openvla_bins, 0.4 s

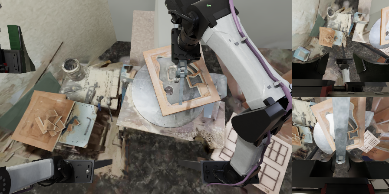R 124 -126 607, 3 3 100, 100 -1 -3, 33. L -339 -81 446, 0 -19 98, 100 3 1, 87. Camera 1135, 1 -31 -95

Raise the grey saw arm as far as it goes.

128 128 129 128 128 128 0 128 128 128 128 128 128 255
